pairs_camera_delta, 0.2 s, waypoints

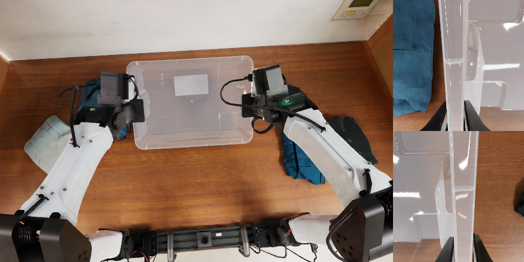R 175 -91 703, -6 -19 98, 100 -5 5, 13. L -200 -71 693, -3 -20 98, 100 -6 2, 12. Camera 792, 0 -36 -93

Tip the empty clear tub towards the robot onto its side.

R: position x=+0 y=-8 z=-15 rotation rx=+13.1 ry=+0.0 rz=-1.1 grip=-13 | L: position x=-2 y=+1 z=-15 rotation rx=+13.0 ry=-1.6 rz=-1.0 grip=-12
